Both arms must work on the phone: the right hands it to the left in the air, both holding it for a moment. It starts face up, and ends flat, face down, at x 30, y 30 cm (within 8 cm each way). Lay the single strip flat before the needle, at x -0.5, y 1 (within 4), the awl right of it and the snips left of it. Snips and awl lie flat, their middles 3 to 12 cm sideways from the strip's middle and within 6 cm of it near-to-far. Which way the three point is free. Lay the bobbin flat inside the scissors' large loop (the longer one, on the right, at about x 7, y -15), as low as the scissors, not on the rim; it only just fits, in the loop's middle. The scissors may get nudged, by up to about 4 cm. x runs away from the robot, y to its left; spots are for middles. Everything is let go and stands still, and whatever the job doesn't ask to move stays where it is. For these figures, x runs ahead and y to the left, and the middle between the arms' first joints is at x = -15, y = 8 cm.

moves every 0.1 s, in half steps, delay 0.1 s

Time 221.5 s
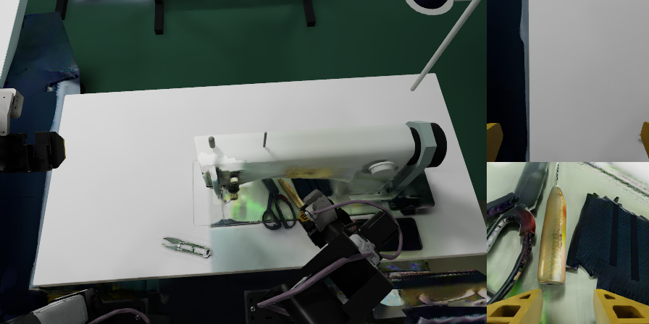C566 R539713315462557573578478558033 L403643319499587549600499505094

R485506489498500508500
R485506489498500508500
R485506489498500508500
R485506489498500508500
R485506489498500508500
R484506491498500506500
R490502493
R494500498
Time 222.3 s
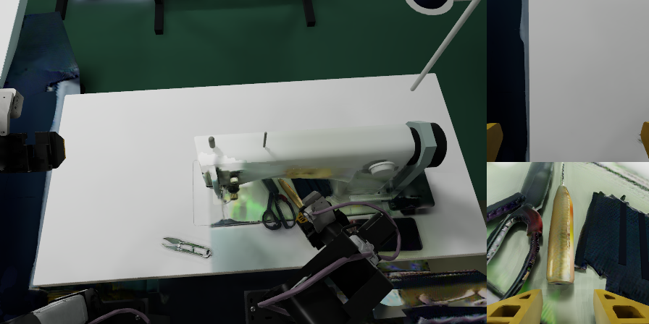C566 R538714313461557572578480559033 L403643319499587549600499505094

hold
hold
hold
hold
R496500508498500502500
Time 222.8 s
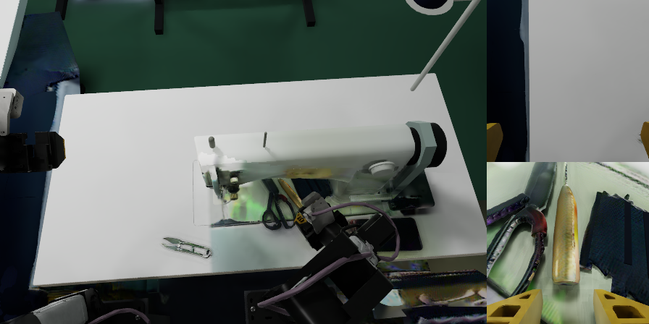C566 R537714313460557572579482559033 L403643319499587549600499505094

R491502514498498504500
R489502515496500506500
R489506513494502508500
R491508512492502508500
R491510510490502507500
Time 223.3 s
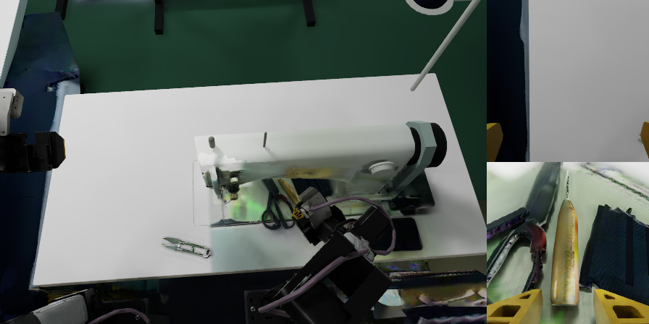C566 R535713316457556571578483560033 L403643319499587549600499505094

R493510510490504505500
R497508512492504504500
R502510506492504502500
R504510502492504502500
R506510502494504498500
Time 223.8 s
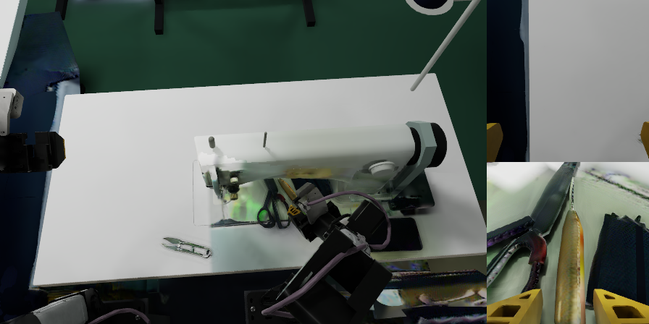C566 R532714318455556570578488561033 L403643319499587549600499505094

R508510502496502498500
R508510500496502496500
R508510500496502496500
R508506500
R506504500
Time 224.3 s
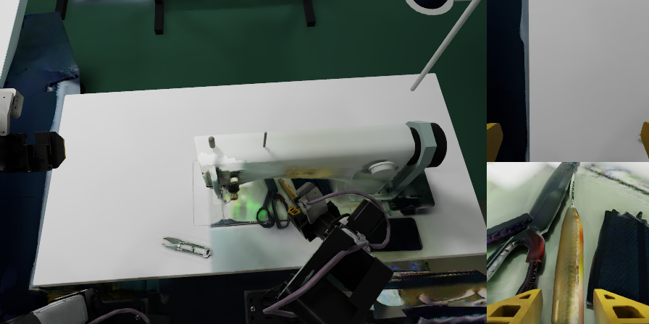C566 R533714318455557569579489560033 L403643319499587549600499505094

hold
hold
hold
R502500500500500500474
R502500502500500500474
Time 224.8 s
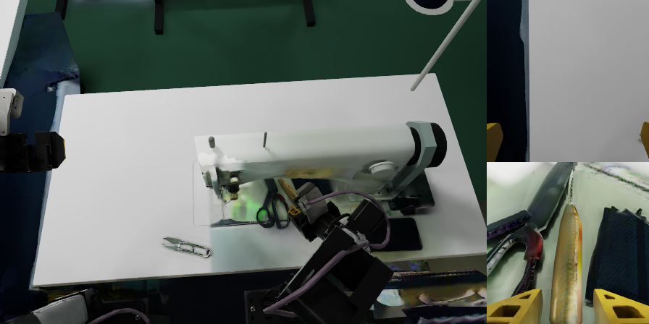C566 R533715318456558569579489560025 L403643319499587549600499505094

R502498502500500500490
R502498502500500500492
R502498502500500500492
R502498502500500500492
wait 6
R515478489509502490490
R529456478517504479490
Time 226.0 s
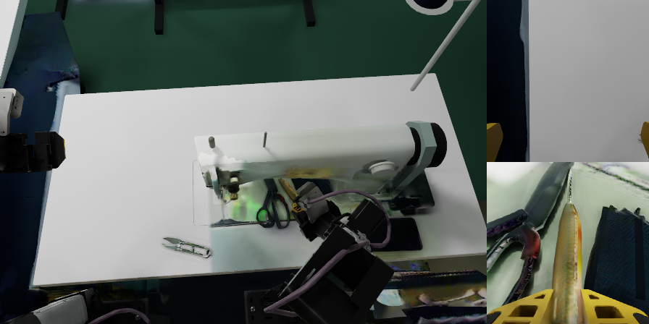C566 R533715318456558568579490560016 L403643319499587549600499505094

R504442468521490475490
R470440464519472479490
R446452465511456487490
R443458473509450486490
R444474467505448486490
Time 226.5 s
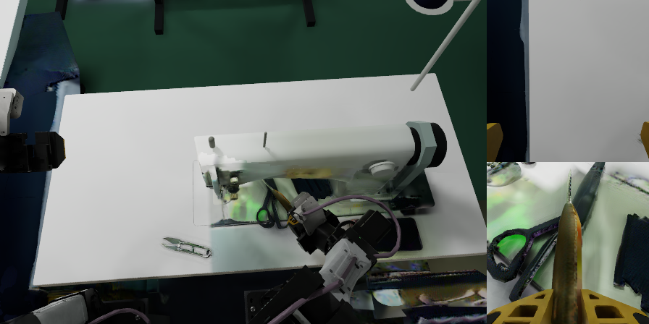C566 R528706308451561563572488568015 L403643319499587549600499505094

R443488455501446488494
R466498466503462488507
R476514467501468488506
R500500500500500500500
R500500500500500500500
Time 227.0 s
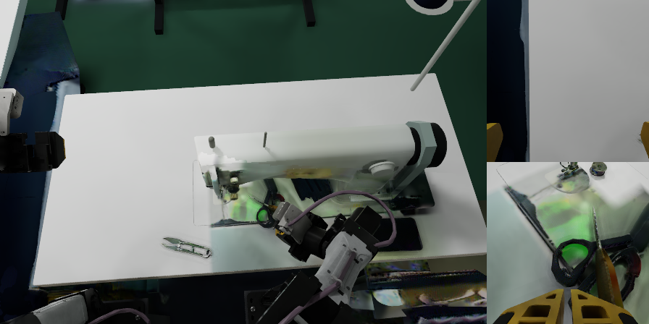C566 R519704301439564547553489584003 L403643319499587549600499505094

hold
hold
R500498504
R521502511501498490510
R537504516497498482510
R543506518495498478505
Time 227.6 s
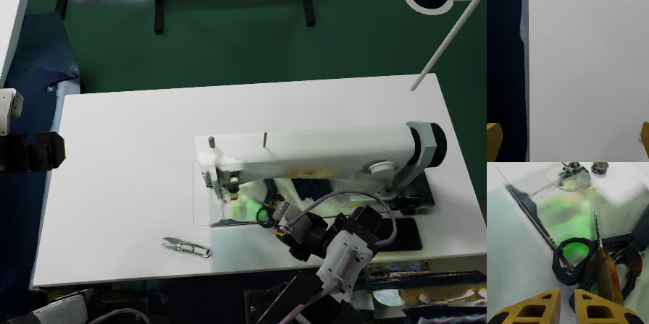C566 R520704301439565546553489584010 L403643319499587549600499505094

R541510514495496476520
R535512510493498480520
R532510508493498482509
R520508503495498488500
R514510503496498492507
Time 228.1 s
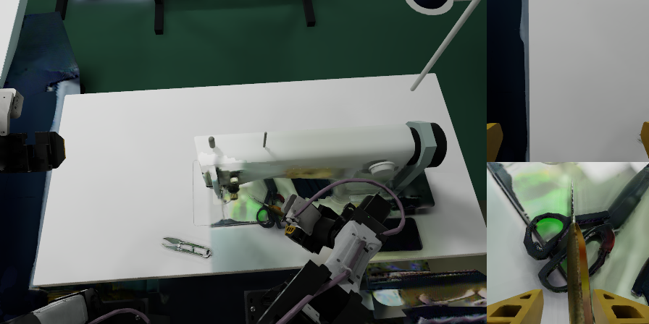C566 R527705304447573544550485585032 L403643319499587549600499505094

R512514505494496494507
R514514509494496494500
R516514509494496492500
R514514509494498492500
R510510505494498494500
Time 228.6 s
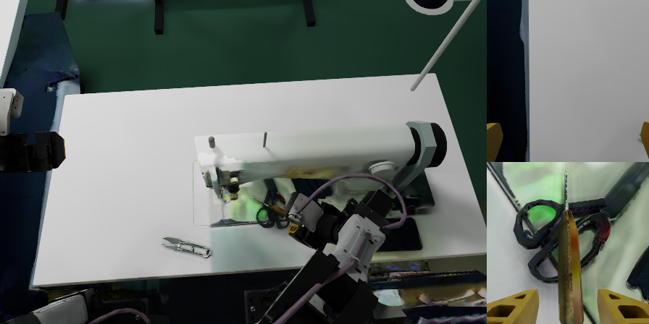C566 R530707306449576541549486586038 L403643319499587549600499505094

R504506502
R502504502
hold
hold
hold
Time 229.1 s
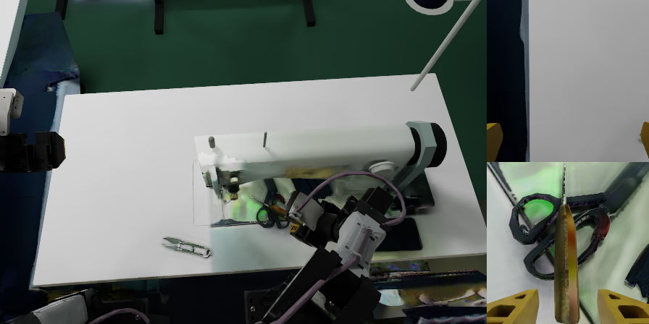C566 R530708306450578539548487587038 L403643319499587549600499505094

hold
hold
hold
hold
R500508502498500504500
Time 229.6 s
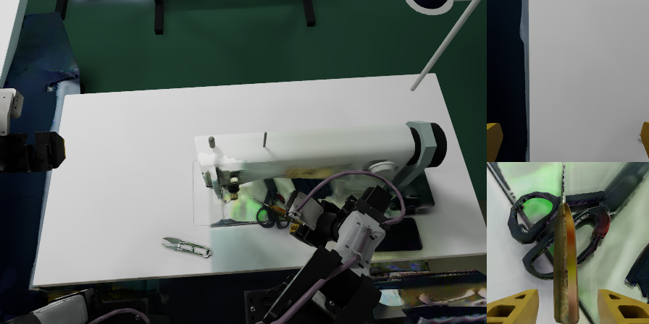C566 R531708306451578538548488587038 L403643319499587549600499505094

R498516504496500506500
R496518504494500506500
R494510502496500504500
R494510500496500506500
R494514500494500506500
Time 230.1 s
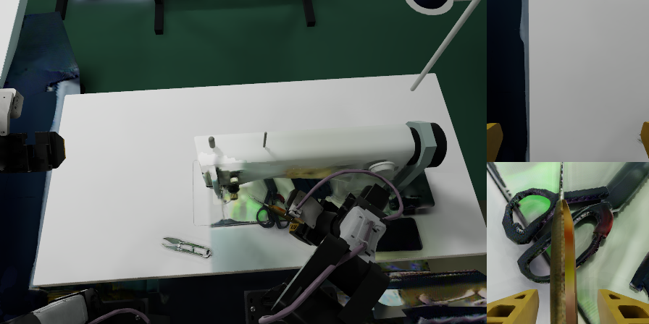C566 R530711307449578536548491587038 L403643319499587549600499505094

R494516502494500506500
R494514502494500506500
R496508500
R496504500
hold
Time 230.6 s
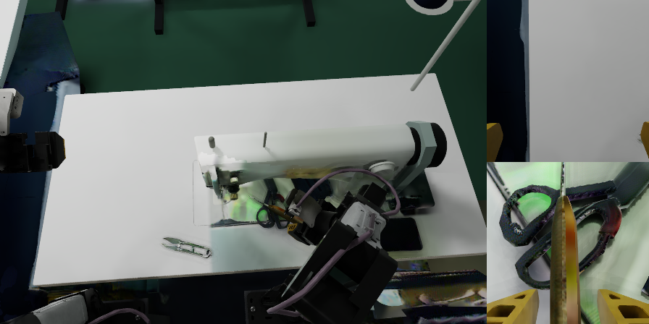C566 R530714307446578533548496588038 L403643319499587549600499505094

hold
hold
hold
R500500500500500500469
R500500500500500500469
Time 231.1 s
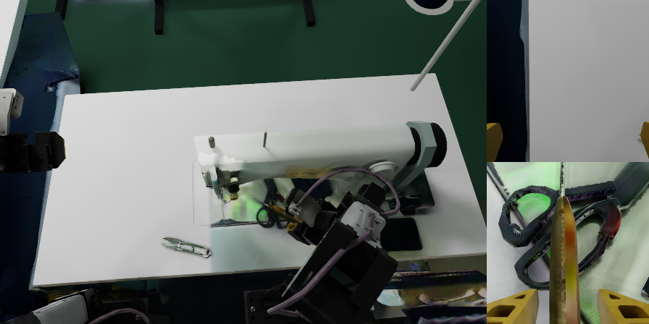C566 R529714307446578533548496588029 L403643319499587549600499505094

R500500500500500500486
R500500500500500500492
R500500500500500500492
R498500500500500500492
hold
R500500498
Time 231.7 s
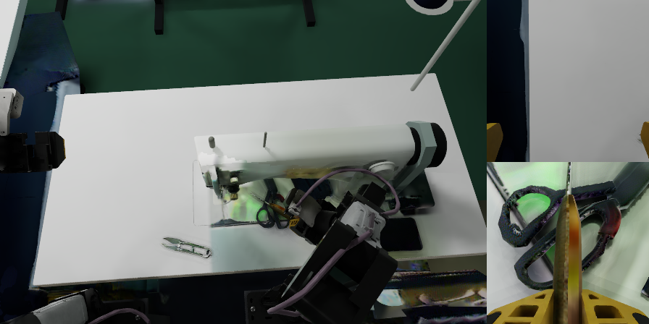C566 R529714307446578533548496588015 L403643319499587549600499505094

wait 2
R506476494510502493490
R513452489519504487490
R486460473509502490490
R454486459492498502490
R429508446475496511490
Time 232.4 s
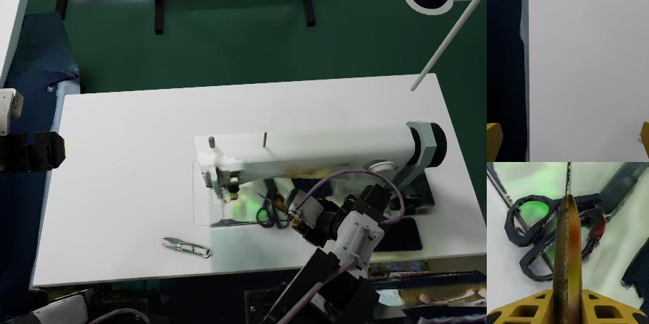C566 R529707306451578538549488587015 L403643319499587549600499505094

R441512453475500511490
R447516453473502510490
R449518451471504510490
R449520447469502512490
R457516453473504508490
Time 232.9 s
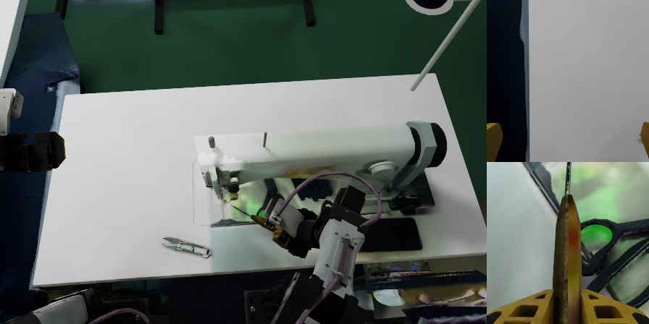C566 R518709298445580525545503589015 L403643319499587549600499505094

R472512466480504507490
R483520475482506505490
R491526479482504505490
R491532477482502507490
R493528482486502505490
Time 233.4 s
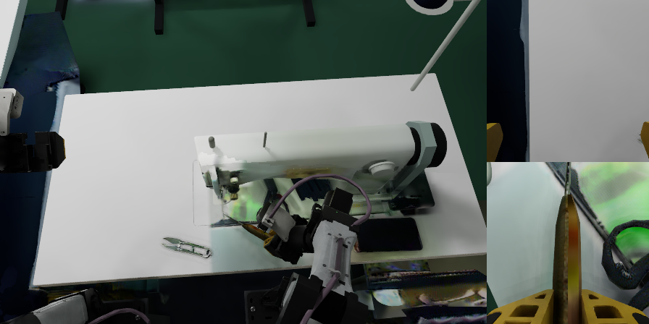C566 R513712294442580517546515587015 L403643319499587549600499505094

R495524482488502505490
R495518486492500504490
R496510492
R500502498500500500490
R502500502
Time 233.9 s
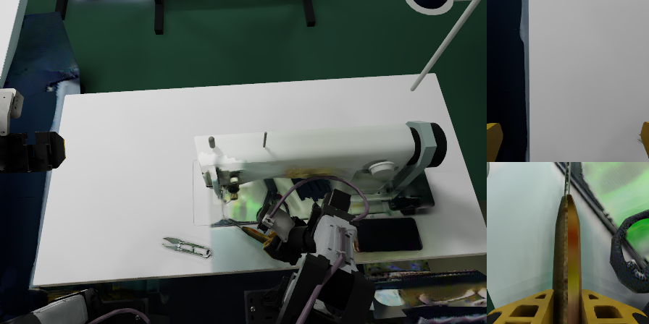C566 R513715293440579513546521586015 L403643319499587549600499505094

hold
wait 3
R502500502502500498516
R502500500500500498516
R500500500500500500512
hold
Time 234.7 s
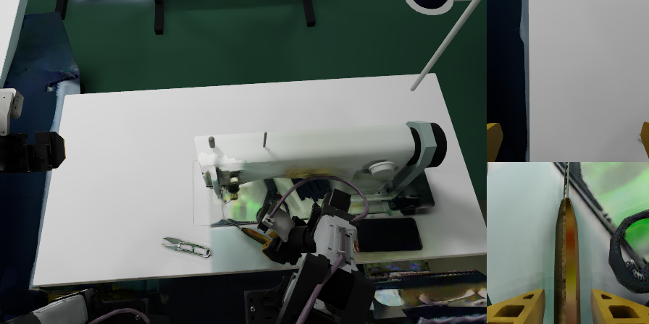C566 R513715294440579513546520586029 L403643319499587549600499505094

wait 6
R490488505504502508500
R481478513509504519500
R473470514511504525490
R469468514510504527490
R475476509507502520481
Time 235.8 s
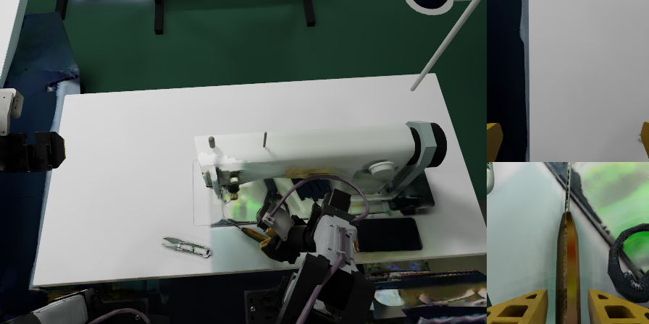C566 R511713295436575516546521586023 L403643319499587549600499505094

R484482505503502514485
R488488501501500510495
R492490502502500508500
R492492502502500506500
R494492500502500506500
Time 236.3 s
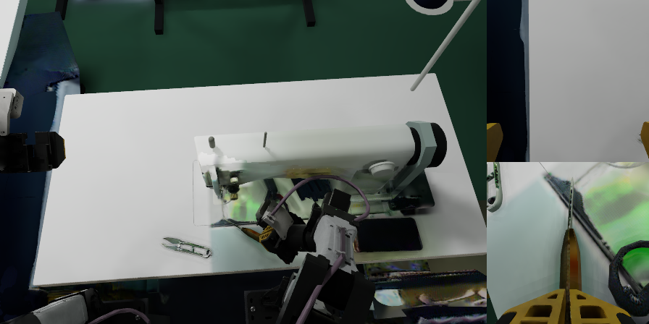C566 R510711296432572518546521586002 L403643319499587549600499505094

R496494500
R496496502
hold
hold
hold
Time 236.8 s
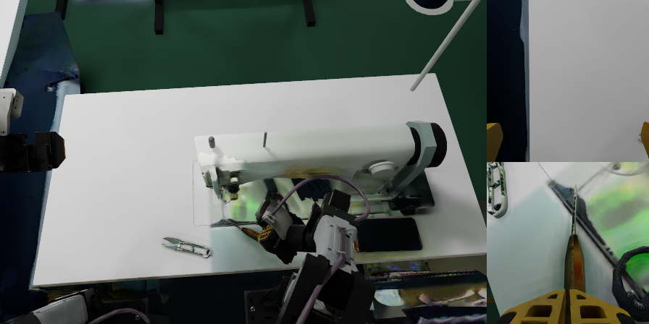C566 R509710296431570518545523586002 L403643319499587549600499505094

hold
R504502500500500498500
R506504498498500496500
R508506498498498494500
R508508496498498492500
R510510495497498490500
R510514493495498490500
R512514493495498488500
R512514493495498488500
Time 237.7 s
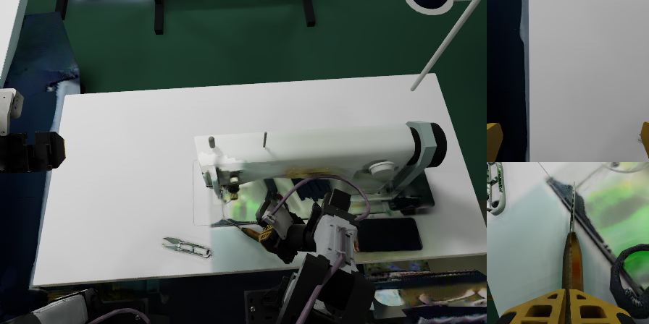C566 R509711296432571518545522586002 L403643319499587549600499505094

R512514493495498488500
R512514493495498488500
R510512495497498490500
R508510494496500492500
R506508494496500494500
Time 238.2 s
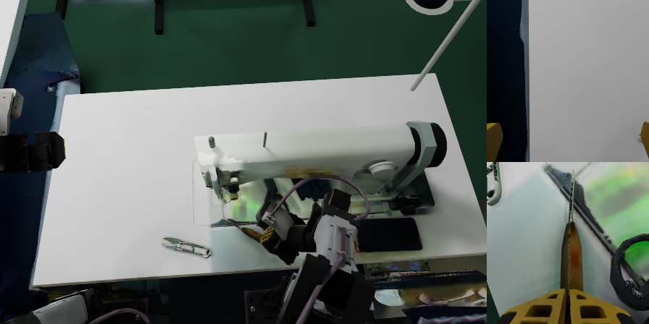C566 R510712295434574516546522586002 L403643319499587549600499505094

R506508494496500494500
R506508494496500494500
R506508494496500494500
R506508494496500494500
R506508494
R504506494
R500500500500500500500
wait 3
R502502502502500498500
R504502506
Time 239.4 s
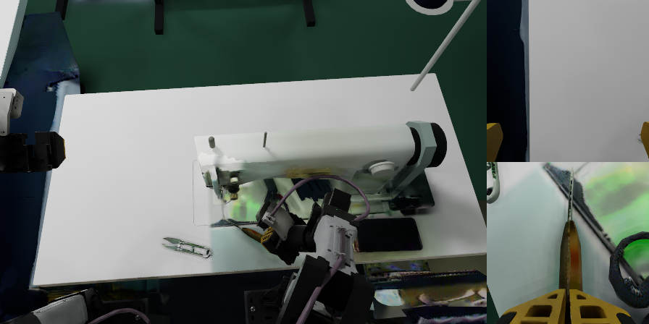C566 R511712295435574516546521586002 L403643319499587549600499505094

R503502510506500498500
R505502510506500498500
R505502512506500498500
R503502512506500498500
R503502510
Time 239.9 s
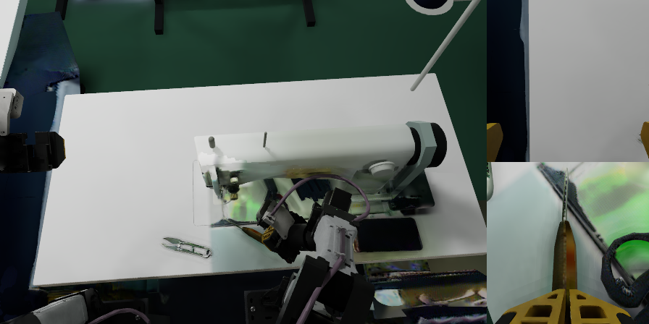C566 R512712296436575518546518587002 L403643319499587549600499505094

R502500506
hold
hold
R500500504504500500500
R502500508
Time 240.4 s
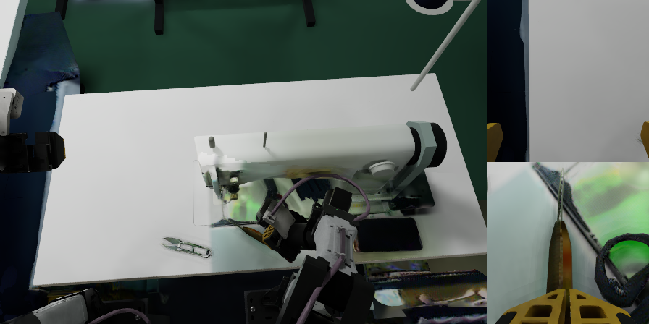C566 R512712297437575520546516587002 L403643319499587549600499505094

R500498508
R498498506504500502500
R493490510506500508500
R487482511509502515500
R477474515511502523500
